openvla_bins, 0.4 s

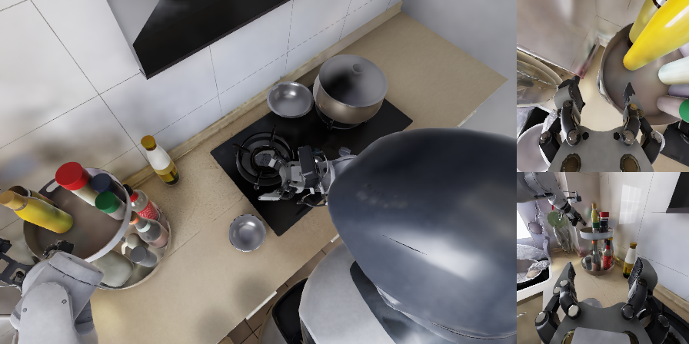R -3 11 713, -98 -1 -21, -8 -90 43, 101. L -439 185 613, -64 4 77, 42 -82 39, 72. Camera 980, 0 -43 -90

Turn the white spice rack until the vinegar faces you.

128 128 128 128 128 128 211 129 139 149 128 128 128 151
